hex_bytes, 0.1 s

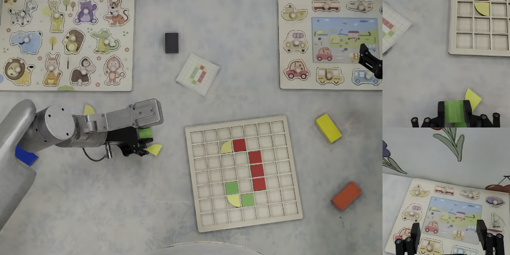R 352 817 304, -20 55 81, 97 1 24, 71. L -97 966 172, 55 82 13, 23 -1 -97, 23. Camera 1019, 0 98 19, 100 0 0

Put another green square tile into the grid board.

8008008008008008000008EA8938A18027F6821B8A
